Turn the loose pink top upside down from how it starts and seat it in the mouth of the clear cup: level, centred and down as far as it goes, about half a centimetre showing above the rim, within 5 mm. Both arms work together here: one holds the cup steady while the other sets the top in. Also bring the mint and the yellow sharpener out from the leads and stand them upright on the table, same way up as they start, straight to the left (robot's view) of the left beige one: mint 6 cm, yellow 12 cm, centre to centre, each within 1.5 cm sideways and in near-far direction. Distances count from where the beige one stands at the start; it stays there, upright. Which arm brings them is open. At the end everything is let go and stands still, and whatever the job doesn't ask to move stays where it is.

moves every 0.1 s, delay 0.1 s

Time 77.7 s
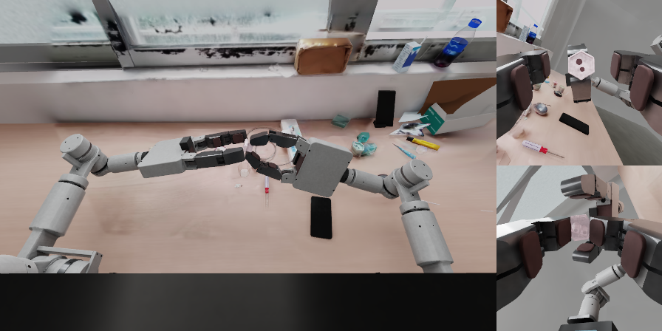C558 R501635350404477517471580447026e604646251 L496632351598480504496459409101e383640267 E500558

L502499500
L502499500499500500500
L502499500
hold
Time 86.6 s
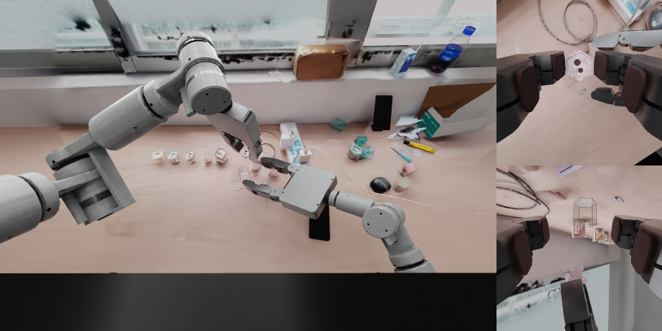C558 R507689359427543553442501419101e602645220 L499668368518596519581497442046e414599313 E500558

R500502500e506500505 L500500501499499502500
R500502501499501499500 L500500501500499502500
R500502501 L500501501500500502500
R500500501499501500500e505500503
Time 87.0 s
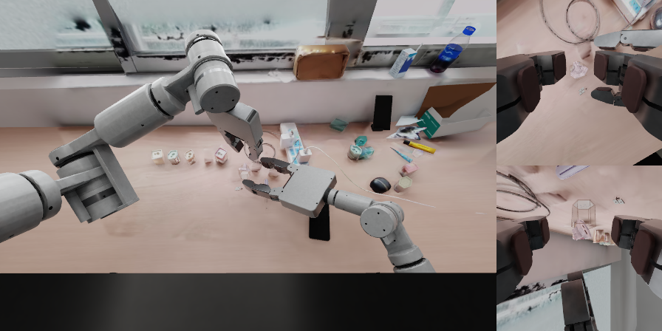C558 R507690359427544552441499419101e603645221 L499668368515597519582498443046e416598313 E500558

Re507500503
hold
hold
hold
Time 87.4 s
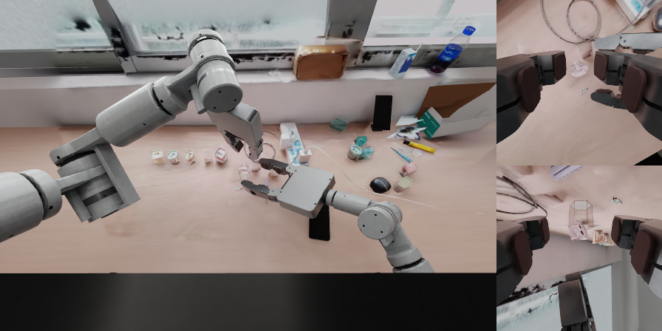C558 R506690359427545552441497419101e603645221 L499668369515597519582499443046e417597314 E500558

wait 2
L501500500500499500500e502498500
L500500500500497500500e502498500
L500501500499494500500e502498500
L500502500498491499500e502498500
L500502500497489498500e501498500
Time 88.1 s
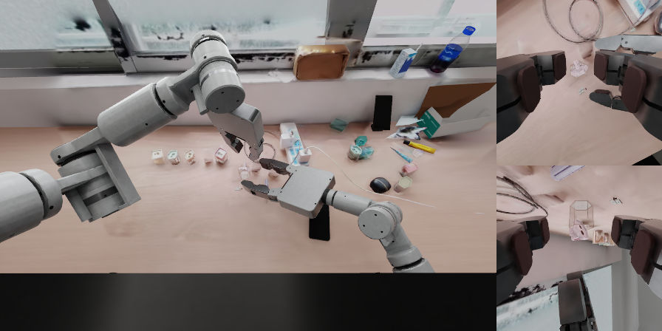C558 R506690359427545552441497419101e603645221 L499669369514597519585498448046e417597314 E500558

L500503499497486498500e501498500
L501504499497483498500e502498500
L501504500497482498500e502498500
L499504500496481497500e501497501
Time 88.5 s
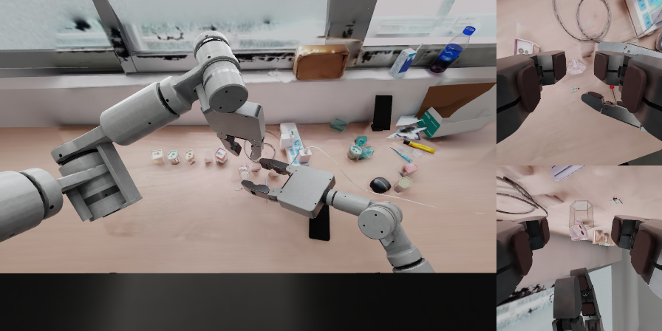C558 R506690359427545552441497419101e603645221 L499670368512598517595493469046e418596314 E500558

L499505499496479497500e501498501
L500506500496477497500e503497500
L500506500496476497500e503496501
L500506499496475498500e503496501
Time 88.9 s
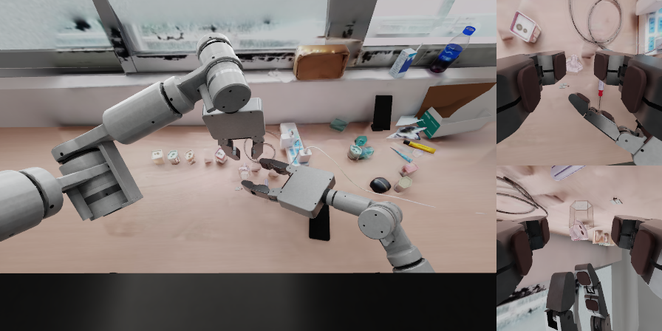C558 R506690359427545552441497419101e603645221 L498673368512598515599488502046e419596314 E500558

L499506499496475498500e504496501
L500505500496475497500e503497500
L499506500496474497500e503497500
L499506499496474498500e503496501
